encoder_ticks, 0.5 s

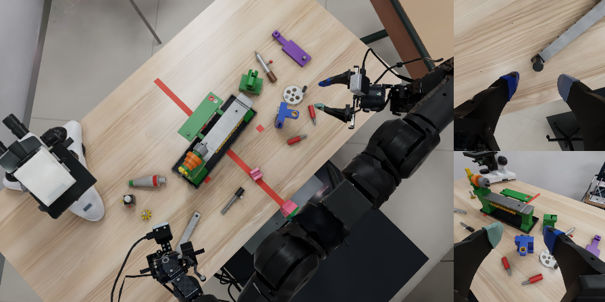R joints -11 88 -61 93 54 5 67, 213 -229 216, 76 61 -23, 62 -78 -2, 53. L joints 10 -57 12 84 -44 -18 49, 186 322 67, 15 -7 -99, -43 -90 0, 50. Camera 67 239 1402, 17 -16 -97, -69 -72 0
1924,3045,1356,3104,2663,2101,2813,53,2157,1397,2181,3009,1542,1839,2606,50

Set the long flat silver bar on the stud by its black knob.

1924,3045,1356,3104,2663,2101,2813,54,2103,1440,2225,2933,1588,1813,2582,36
